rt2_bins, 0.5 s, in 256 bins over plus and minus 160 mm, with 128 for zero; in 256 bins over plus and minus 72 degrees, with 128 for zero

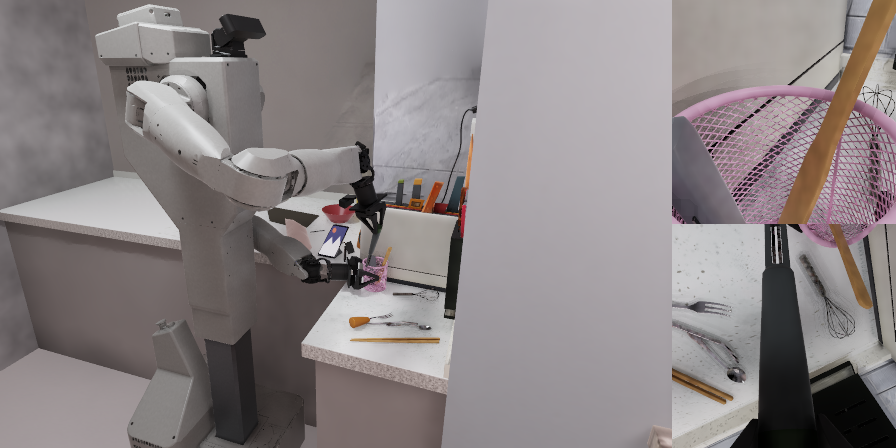R 509 65 254, 28 14 -95, 39 89 24, 25. L 478 172 54, 92 39 -6, 40 -92 0, 82. Camera 803 -1135 717, -31 89 -34, 94 33 0

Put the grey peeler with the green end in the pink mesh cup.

0 118 161 133 119 116 138 255 128 128 128 128 128 128 38
